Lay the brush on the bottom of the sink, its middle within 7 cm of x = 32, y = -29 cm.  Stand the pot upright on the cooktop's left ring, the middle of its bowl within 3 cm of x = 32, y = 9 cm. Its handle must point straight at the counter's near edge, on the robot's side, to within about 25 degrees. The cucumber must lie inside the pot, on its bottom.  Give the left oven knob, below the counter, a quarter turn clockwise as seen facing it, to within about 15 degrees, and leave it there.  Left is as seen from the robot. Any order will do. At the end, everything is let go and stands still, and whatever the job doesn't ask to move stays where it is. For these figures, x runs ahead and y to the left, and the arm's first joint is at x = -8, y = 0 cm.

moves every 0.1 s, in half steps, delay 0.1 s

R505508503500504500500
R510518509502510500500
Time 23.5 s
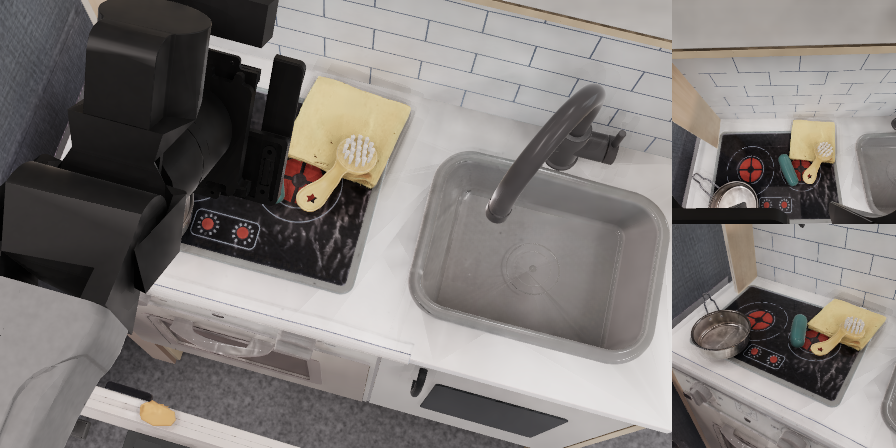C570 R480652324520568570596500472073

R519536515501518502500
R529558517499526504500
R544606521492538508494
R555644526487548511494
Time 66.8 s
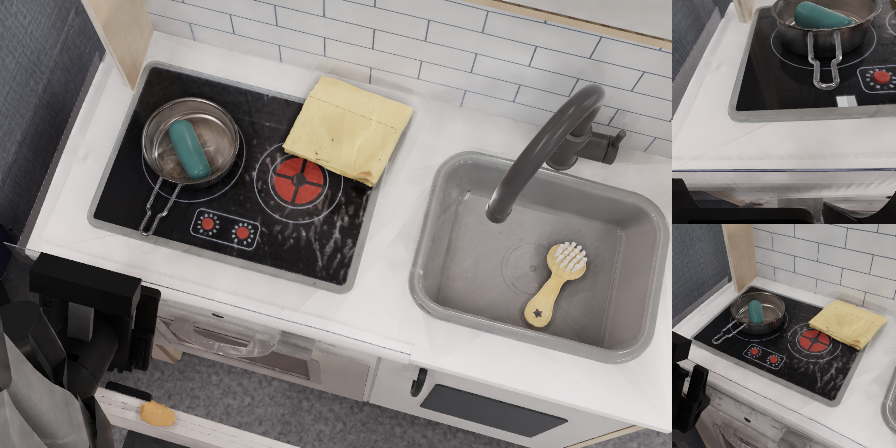C570 R444725309516555582597508475060

R531514475480508462500
R520504484483506459500
R512498493484504455500
R517498488485504459500
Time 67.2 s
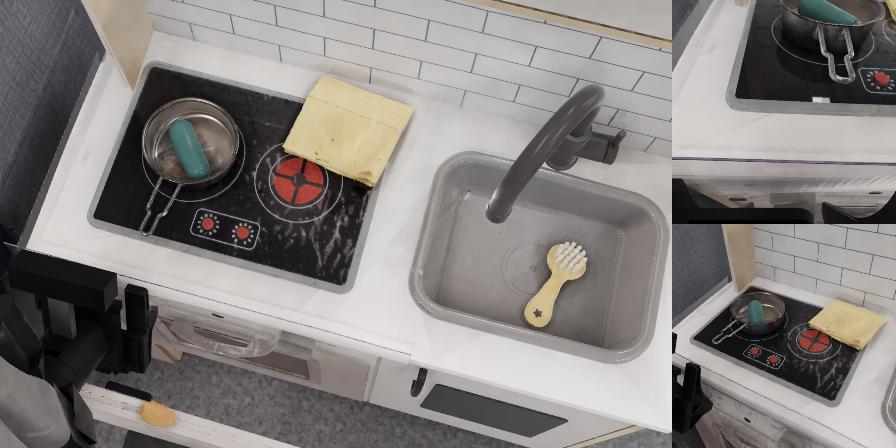C570 R445727309528556578596488474060

R527500482484506463500
R532498477483506459500
R527496482482504455500
R516494492482502446500
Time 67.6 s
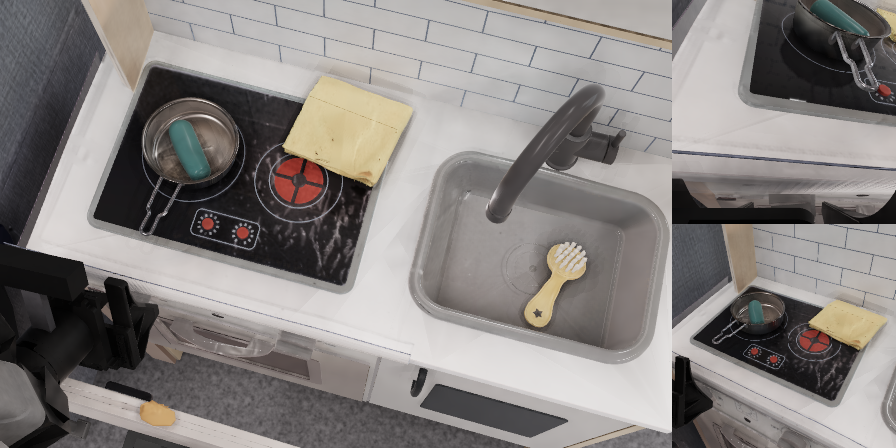C570 R446727308537554575593473474060

R518496494482502440500
R521502489480504446500
R522504485482502455500
R520500484486502472465
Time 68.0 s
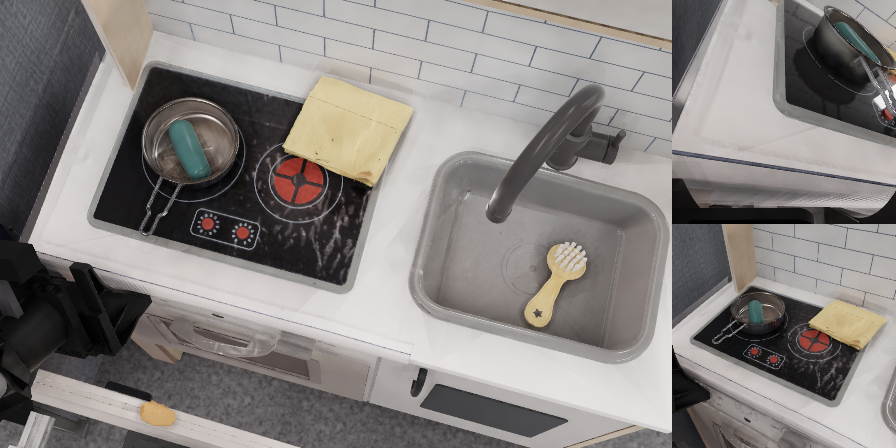C570 R445727310550548572583449476060

R518498486490502481465
R506502491493500494478
R498506493493498502489
R497506495496498509489
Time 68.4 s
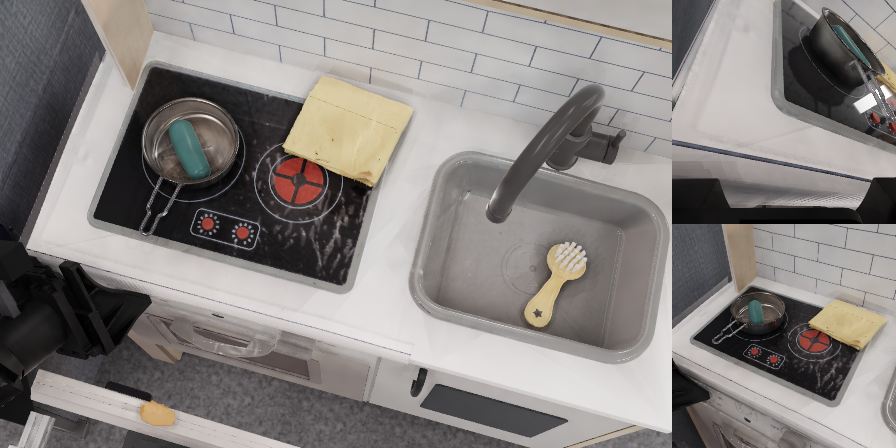C570 R447726310554545571579443476038

R495506497498496518489
R492506498503496530490
R486506499506494543490
R488506497508494553490
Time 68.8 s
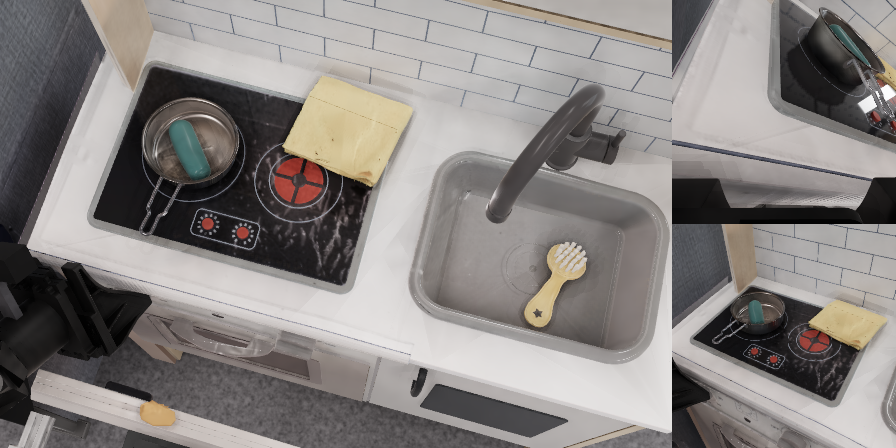C570 R447726310552546572581448475038

R491504496508494560490
R491504496508494553490
R493504494504494542490
R488502497504492534490
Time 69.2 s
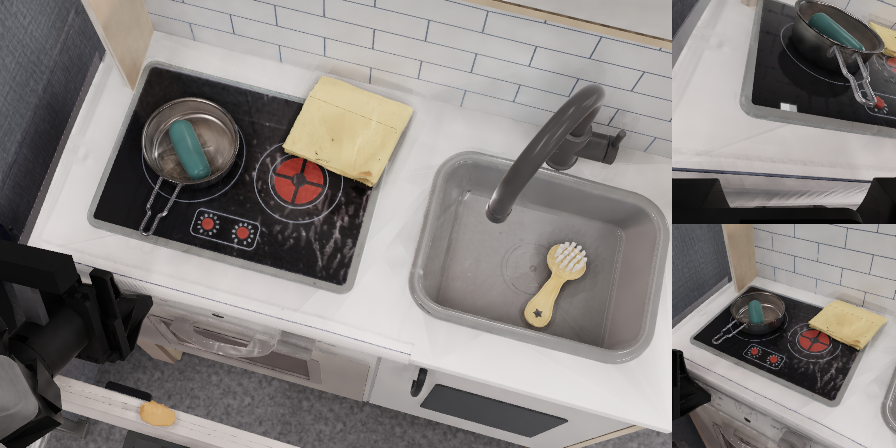C570 R447726310539552576592472472038

R484500500505492532490
R483498502506490543490
R483496502510490554490
R488498499513492559490
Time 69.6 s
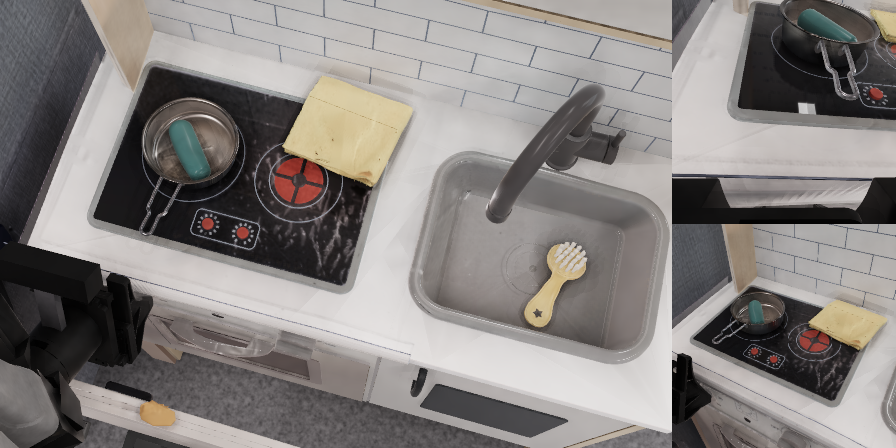C570 R446726310529555579595491471038

R490500498513492557490
R493502494510492546490
R496504493504492534490
R496506491499494520523
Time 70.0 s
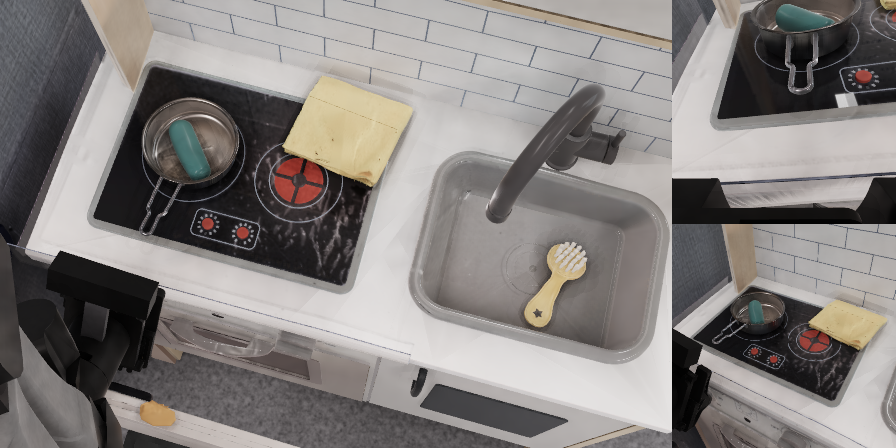C570 R446726310515555582595516472038

R496506491498494510523
R496506491497494505518
R494502492499494506500
R496500493499496506500
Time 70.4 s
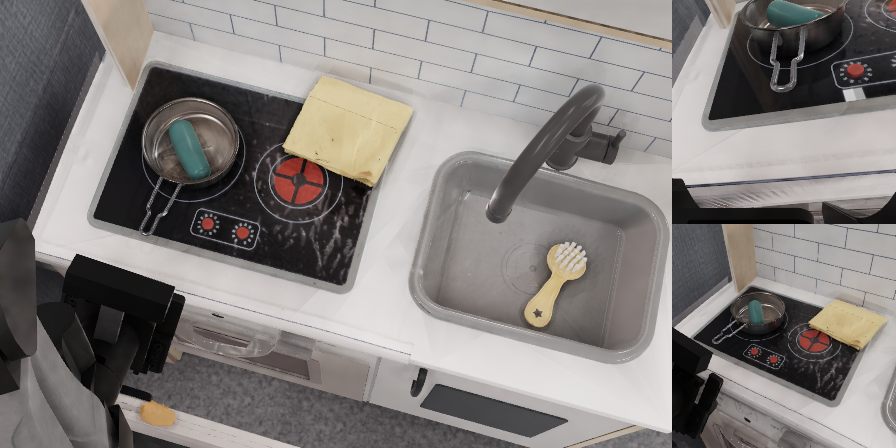C570 R447726310513555583594520472060

R496502493499496506500
R495500495499496506500
R497500495
R497500495
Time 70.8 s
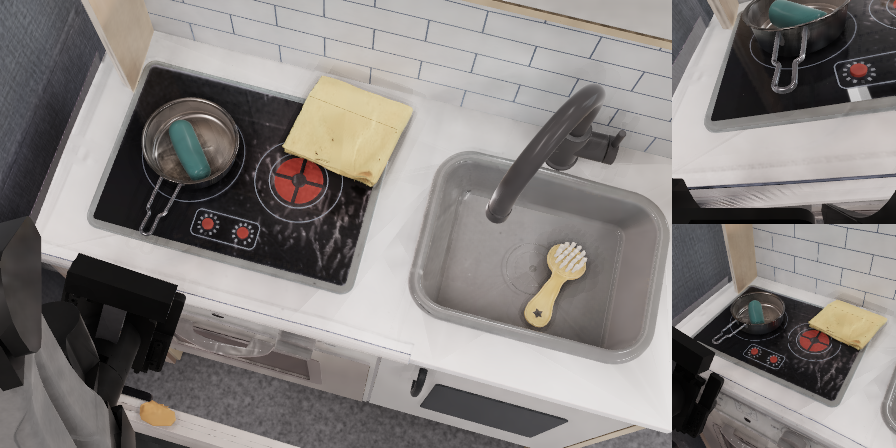C570 R446726310510555583594522473060

hold
hold
hold
R503502488491500496500
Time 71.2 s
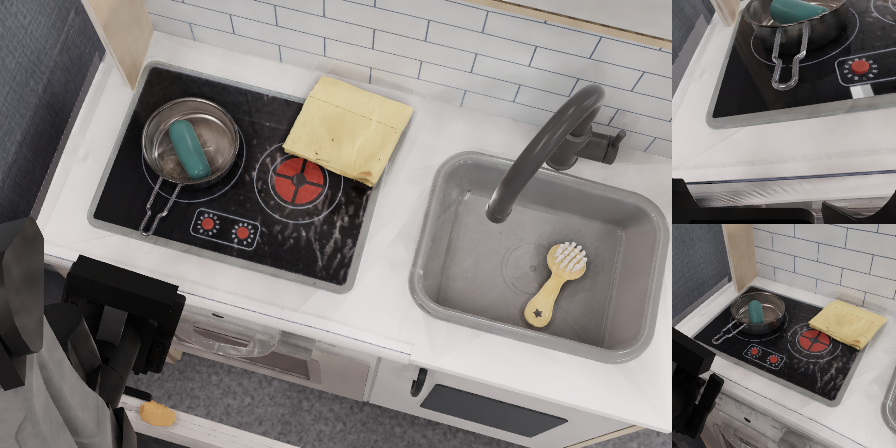C570 R446726309509556583594523474060

R505504479482500489500
R504496476476500488500
R507498471473500485500
R509504463469500482500
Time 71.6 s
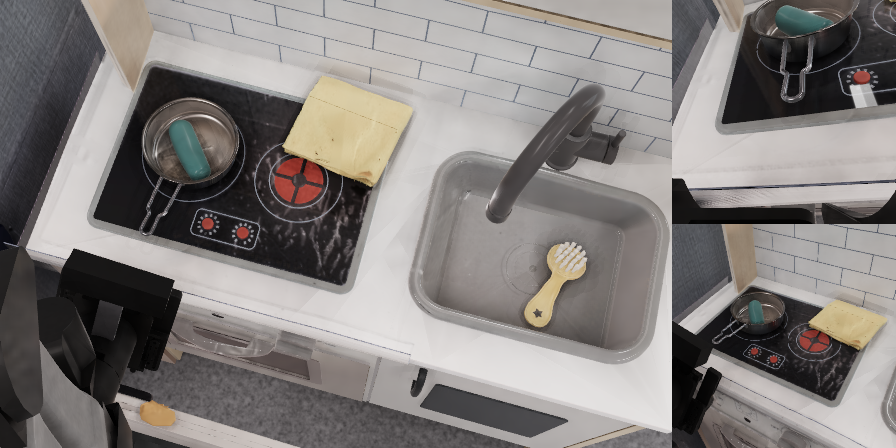C570 R445722309508557582594522475060

R513508462468502480500
R517504463469504476500
R521498464472506473500
R516484467475508467500
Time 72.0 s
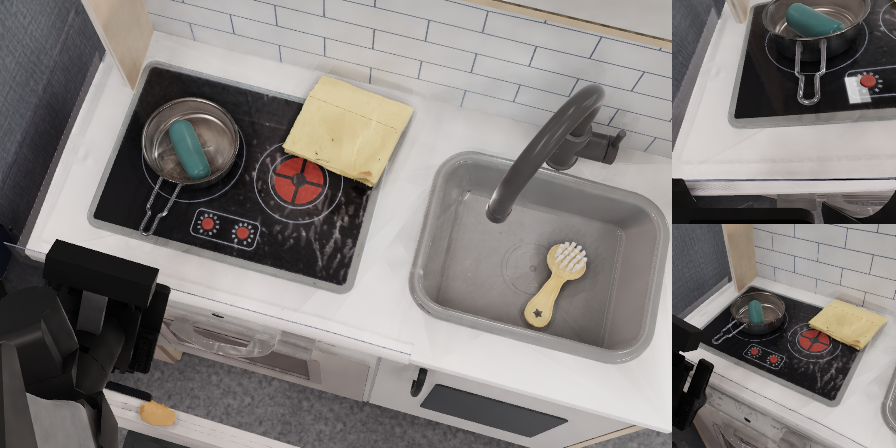C570 R444720307509563577596516475060

R514472468476508461500
R510456474481510458500
R510446476484510455500
R514448477486512457500
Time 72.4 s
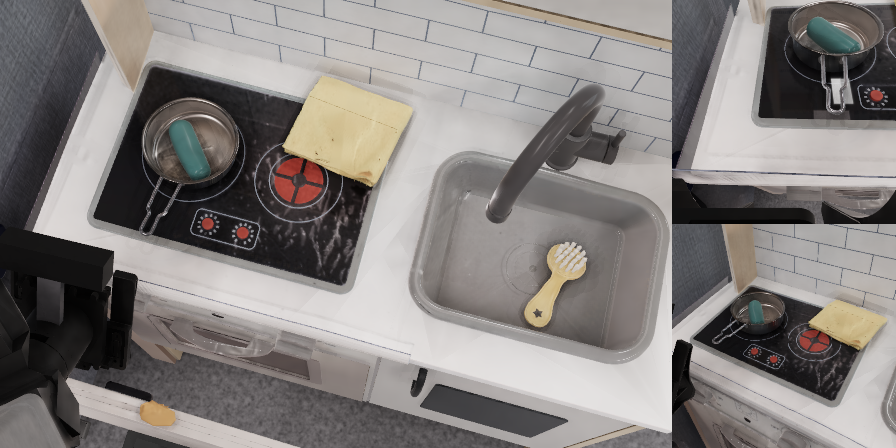C570 R441714306516566574597502478060

R516452477487512460500
R526468479491512469500
R527480482495512478500
R528488486497510485500
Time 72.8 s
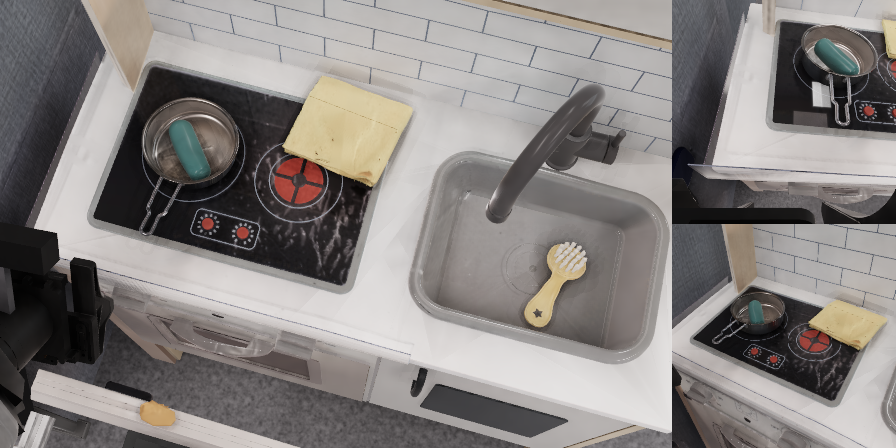C570 R440708304526566570596486477060

R520486493500508490500
R513484499502506492500
R510482502503506495500
R505484503503504497500
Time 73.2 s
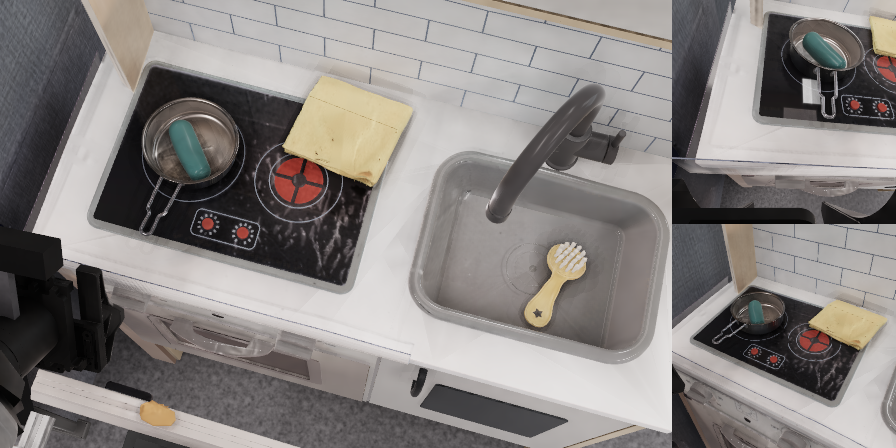C570 R442708303529567569595483476060

R501486504
R499492504
hold
hold
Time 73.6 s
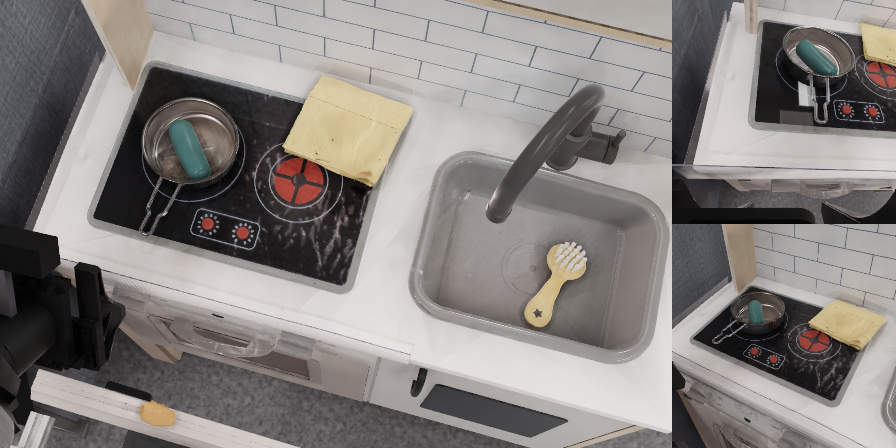C570 R442706303531565569595482474060

hold
hold
hold
hold
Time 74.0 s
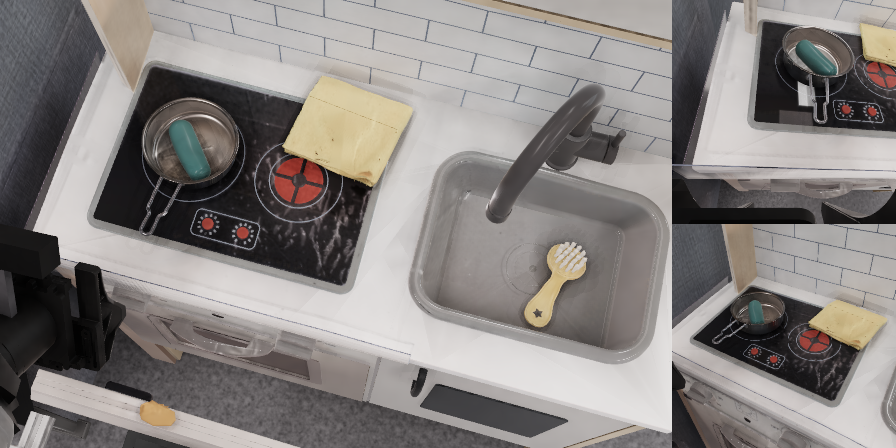C570 R442706303532565569595482474060

hold
hold
hold
hold
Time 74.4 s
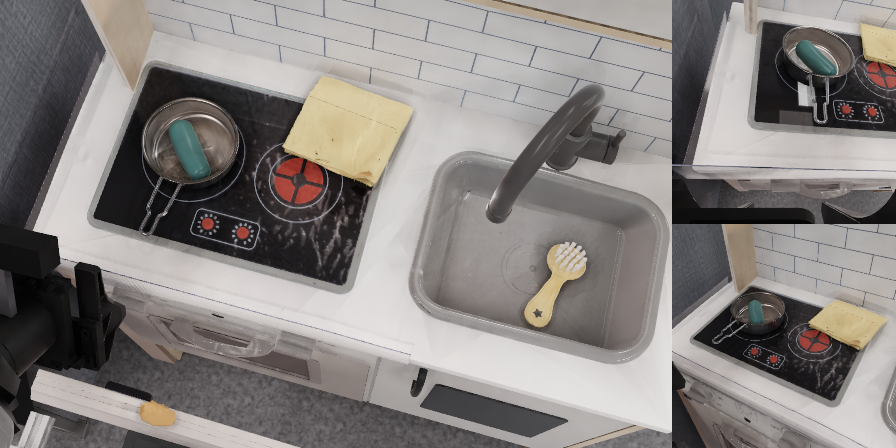C570 R442706303532565569595482474060

hold
hold
hold
hold
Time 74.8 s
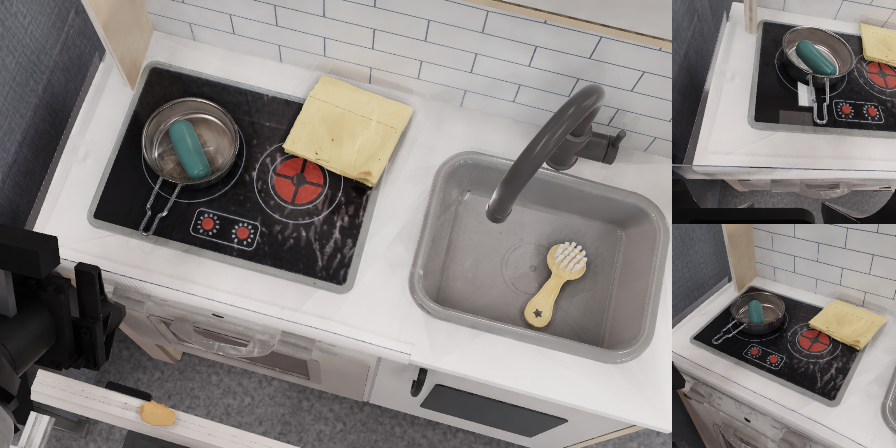C570 R442706303532565569595482474060

done
